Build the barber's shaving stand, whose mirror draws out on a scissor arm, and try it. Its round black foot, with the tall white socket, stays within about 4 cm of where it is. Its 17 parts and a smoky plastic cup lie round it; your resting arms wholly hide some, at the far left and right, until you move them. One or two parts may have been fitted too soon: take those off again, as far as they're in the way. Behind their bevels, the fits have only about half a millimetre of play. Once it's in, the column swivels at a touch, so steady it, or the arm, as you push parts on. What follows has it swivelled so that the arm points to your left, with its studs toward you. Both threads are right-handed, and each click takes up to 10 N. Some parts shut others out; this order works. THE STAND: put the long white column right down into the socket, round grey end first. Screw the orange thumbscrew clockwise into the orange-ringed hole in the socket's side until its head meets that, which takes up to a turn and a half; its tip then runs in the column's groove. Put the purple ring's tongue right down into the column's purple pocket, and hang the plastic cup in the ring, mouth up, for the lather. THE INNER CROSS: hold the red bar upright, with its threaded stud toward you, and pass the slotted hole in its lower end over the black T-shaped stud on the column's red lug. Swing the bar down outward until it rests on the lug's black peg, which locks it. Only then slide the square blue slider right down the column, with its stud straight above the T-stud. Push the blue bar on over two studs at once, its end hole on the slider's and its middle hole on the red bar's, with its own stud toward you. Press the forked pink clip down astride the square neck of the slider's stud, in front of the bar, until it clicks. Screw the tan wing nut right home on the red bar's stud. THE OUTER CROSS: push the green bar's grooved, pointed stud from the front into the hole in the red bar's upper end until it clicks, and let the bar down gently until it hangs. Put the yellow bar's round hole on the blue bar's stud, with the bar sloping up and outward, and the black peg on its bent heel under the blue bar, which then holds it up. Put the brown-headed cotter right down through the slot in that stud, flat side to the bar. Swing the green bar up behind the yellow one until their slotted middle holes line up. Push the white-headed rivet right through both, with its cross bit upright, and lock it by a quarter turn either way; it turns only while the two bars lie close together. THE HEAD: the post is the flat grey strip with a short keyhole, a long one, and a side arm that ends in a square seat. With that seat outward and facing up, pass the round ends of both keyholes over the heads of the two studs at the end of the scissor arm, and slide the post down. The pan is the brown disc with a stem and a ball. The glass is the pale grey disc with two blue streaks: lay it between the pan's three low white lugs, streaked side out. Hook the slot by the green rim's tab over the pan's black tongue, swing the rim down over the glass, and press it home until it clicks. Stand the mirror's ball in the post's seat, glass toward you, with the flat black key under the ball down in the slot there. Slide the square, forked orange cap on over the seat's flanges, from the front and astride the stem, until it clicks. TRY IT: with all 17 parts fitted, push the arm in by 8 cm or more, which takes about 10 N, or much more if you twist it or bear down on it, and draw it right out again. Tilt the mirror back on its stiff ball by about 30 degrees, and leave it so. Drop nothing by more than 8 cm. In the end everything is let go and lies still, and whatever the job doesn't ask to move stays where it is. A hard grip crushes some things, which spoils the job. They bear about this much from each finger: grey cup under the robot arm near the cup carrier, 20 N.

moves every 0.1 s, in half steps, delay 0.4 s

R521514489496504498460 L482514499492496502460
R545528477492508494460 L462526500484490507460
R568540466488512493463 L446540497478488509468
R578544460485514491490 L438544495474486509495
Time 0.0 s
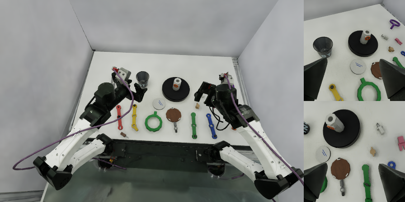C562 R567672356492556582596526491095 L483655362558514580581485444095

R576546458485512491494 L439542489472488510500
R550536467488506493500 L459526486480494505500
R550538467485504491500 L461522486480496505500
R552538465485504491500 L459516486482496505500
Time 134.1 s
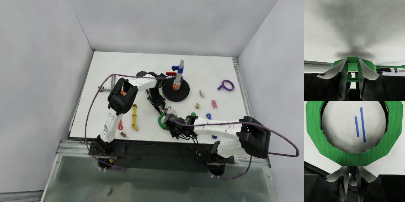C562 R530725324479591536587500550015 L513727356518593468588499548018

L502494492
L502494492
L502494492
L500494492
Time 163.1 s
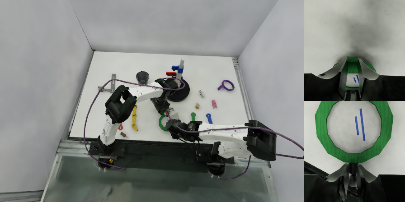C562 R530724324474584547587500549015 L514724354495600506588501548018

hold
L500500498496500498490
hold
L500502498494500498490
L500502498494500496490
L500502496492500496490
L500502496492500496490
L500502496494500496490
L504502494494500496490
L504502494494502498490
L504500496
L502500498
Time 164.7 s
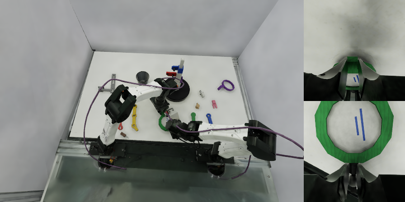C562 R530724324474584547587500550015 L513724354497600504588501548018

hold
hold
hold
hold
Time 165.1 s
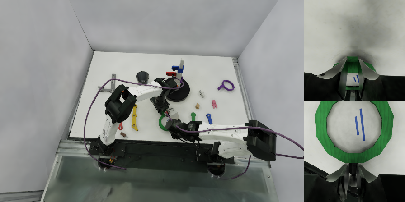C562 R530724324474584547587499550015 L514724354497600503588501548018

hold
L498498502498500498490
L498500502496500496490
L498500504490500495490
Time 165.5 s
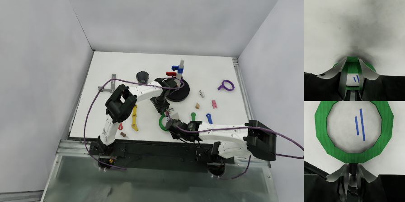C562 R530724324474585547587499550015 L514724354497600502588501548018

L496502504485500491490
L496504504481500489490
L498504504481500487490
L498506502481500487490
L498506502481500487490
L498506502481500489490
L500506502479500489490
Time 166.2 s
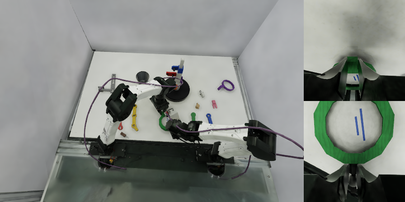C562 R530724324474585547587499550015 L514724354500600496588502548018

L500504502485500491490
L498502502492500494490
hold
L498502504
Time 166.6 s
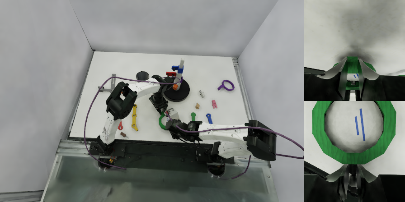C562 R530724324474585547587499550015 L514725355505599487588501548018

L498502504
L498502504
L498502504
hold
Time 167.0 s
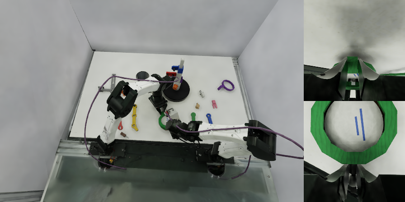C562 R530724324474584547587499550015 L514725355508598482588502547018

hold
L500502500
L502500498504500502490
L502500498508500504490
L502500496510498505490
L502498498514498507490
L500498494517498509490
L500496494521498511490
L498494494523498513490
R496498502 L496490498523498513490
R494498504 L494490500525498513490
R494496504 L494488500523498511490
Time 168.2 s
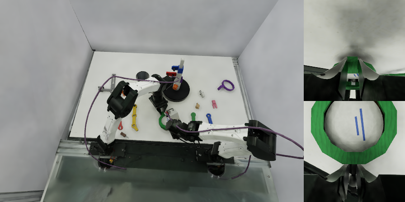C562 R530724324475585546587499550015 L514726354507598484588502547018

R494498504 L494488500525498511490
R494498504 L494490500521498509490
R494498504 L492490500518498507490
R494498504 L494492500514498505490
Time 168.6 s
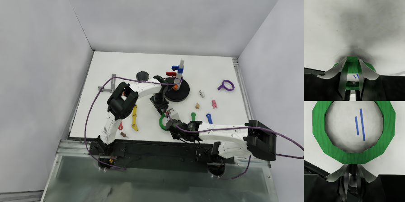C562 R531724323475585546587499550015 L515726354504599488588502547018

R496498504 L494492500514498505490
R496498504 L494492500512498505490
R496498502 L496492500512498505490
L496496500506498504490
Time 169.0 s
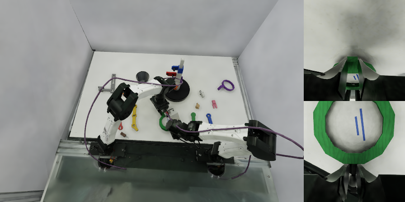C562 R531724324475585546587499550015 L514725354501600493588502547018

hold
hold
R504500502
hold
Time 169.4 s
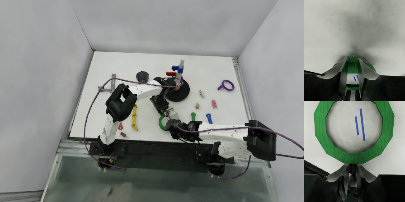C562 R530724324474585546587500550015 L514724354499600498588502548018

hold
L502500498502500500490
L500500498
L500500498504500502490
hold
L500500500504502502490
L500500500504502504490
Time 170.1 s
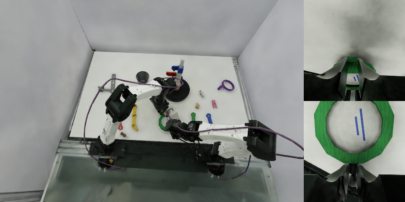C562 R530724324473585546587500550015 L513724354498600499588502548018

hold
hold
hold
hold
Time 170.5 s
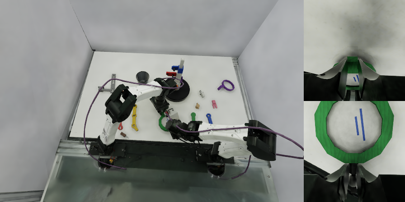C562 R530724324474585546587500550015 L514724354497600501587502548018

hold
hold
L498498500504500502490
hold
L500498500506500502490
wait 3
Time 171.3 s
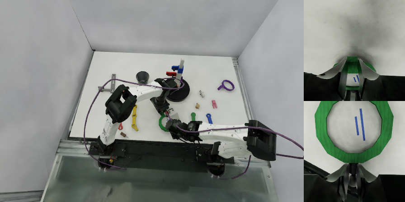C562 R530724324474585546587499550015 L514724354496600503588502548018

hold
hold
hold
hold
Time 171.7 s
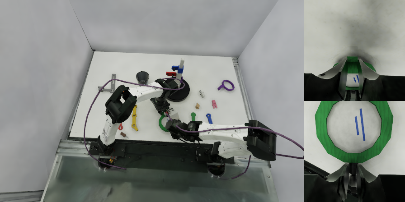C562 R530724324474585546587500550015 L514724354495600505588502548018

hold
R500506500 L498506500
R500512500 L498512500
R500518500 L496518500
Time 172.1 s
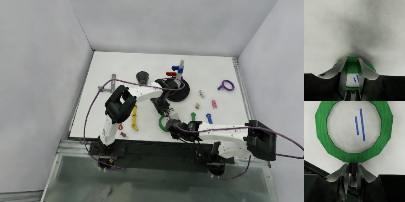C562 R530724324474585546587500550015 L514724354496600506588501548018

R500522500 L496524502
R500520502 L496522502
R500522502 L496524502
R500524502 L494526504
R500522500 L494524504
R500518500 L496520504
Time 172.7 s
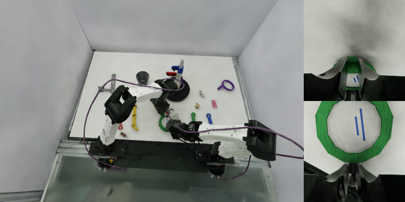C562 R530725324473584546587500550015 L514725354497600506588500548018

R500516500 L496518504
R502514500 L496516502
R502514500 L496516502
R502512500 L498516502
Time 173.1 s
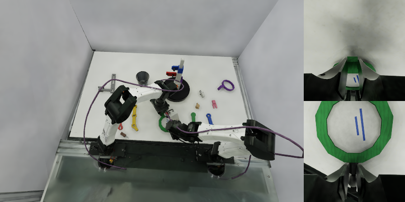C562 R530726324473584547587500550015 L514726354497600507588500548018

R504510498 L500516500
R506508498 L500514500
R506506496 L502512500
R506502498 L500508500
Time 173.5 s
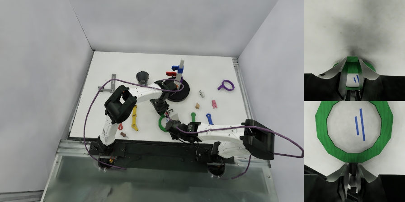C562 R529727324473584547587500550015 L513726354496600507588500548018

R504500498 L498504500
hold
hold
hold
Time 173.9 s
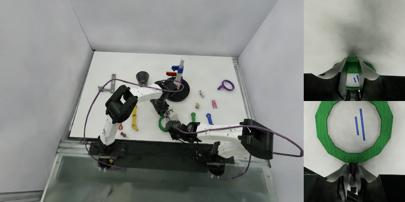C562 R530728324473584547587500550015 L513728354496600506588501548018

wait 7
R502500498500498500525
R502500498500498500525
R502500498500498500523
R506504496
R510508493
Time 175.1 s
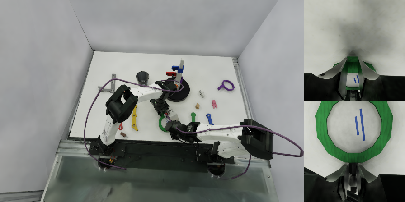C562 R530728324474584547587500550015 L513728354496600505587501548018

R510508493
R510508493
R513494485
R519478477
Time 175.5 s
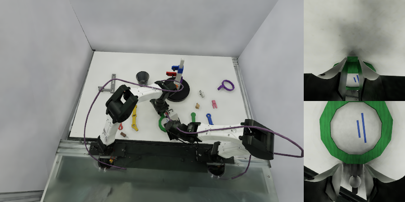C562 R529727325472583548587501550038 L513728354496600505587501548018

R530454470 L500500500
R538432468 L498502498
R554432493498500498500 L498502498500500500520
R565440518498498496500 L498502498500500500520
R574454536496494494500 L498502498500500500518
R578462540493488490500 L500488500
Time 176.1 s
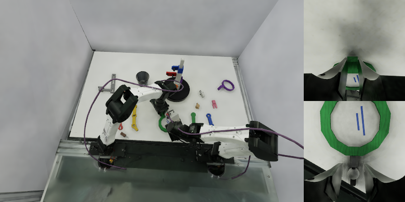C562 R531724322471584547585500552038 L513728354496600505588501548018

R572462532494480492500 L500474502
R566460528494474494500 L500462502
R560454529494472496500 L509442487
R556454531494470498500 L523426475506498500500
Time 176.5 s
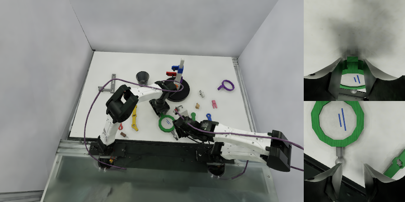C562 R541715326472582550587500549038 L514729354497600504588501548036

R554454531494468498500 L530414460508498500500
R554454531494468500500 L539420442510496499500
R550452531494466500500 L540430434512494497500
R544454530494466502500 L536442436514490497500
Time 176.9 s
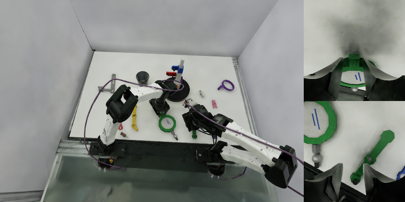C562 R554709333474584548586498551038 L514727353495600503588503548036

R523468517494470504500 L526452459514488497500
R515474511494472506500 L523468473516488497474
R508476508494474506500 L517478485516486495474
R511472513496478508500 L517484489516488495481
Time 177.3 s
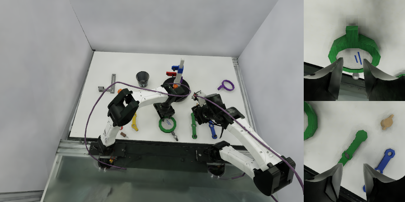C562 R565704339474585546584496555038 L519722344494600502590504544036

R509474518496482508500 L518488491514490495500
R503478512498484508500 L514492491512490495500
R496480508496486508500 L510496493512490497500
R496480508497488510500 L506498498512490497500
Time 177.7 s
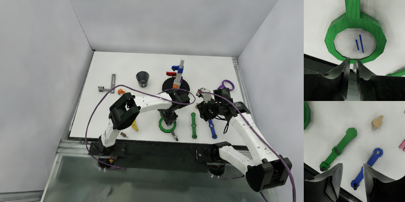C562 R571700343471586542578496562038 L523721335492600504590505544012

R496480508497490510500 L506500498510492497500
R499480510499490510500 L506502498510492497500
R496482508499490510500 L506502498510492499500
R492484506499492512500 L502500500510492499500
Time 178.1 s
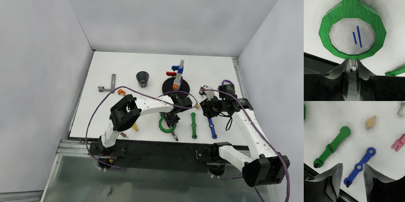C562 R576698345470587541575495565038 L526721332494600506589503545011

R486486505499494512500 L498500504508494500500
R484488503497494512500 L496500508508494500500
R482488503497494512500 L495498510508494502500
R482488503497494512500 L495496510508494500500
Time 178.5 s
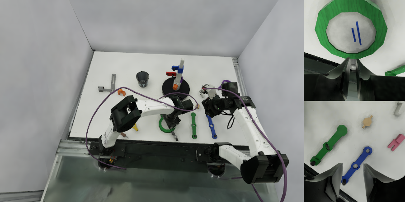C562 R578697347470587540574495567038 L527722330494600507589502546011

R482488503499496512500 L495496510508492502500
R484488503499496510500 L496496508506494500500
R488492501498498508500 L498494506506496500500
R494496498 L500492504
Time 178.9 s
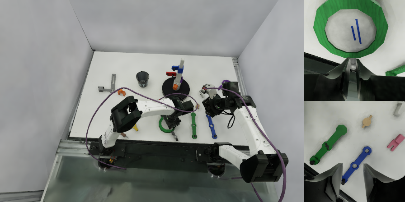C562 R578697347470587539574495568038 L528723329494600508589501546011

L500492502
L502492500
L502492498
L502492498
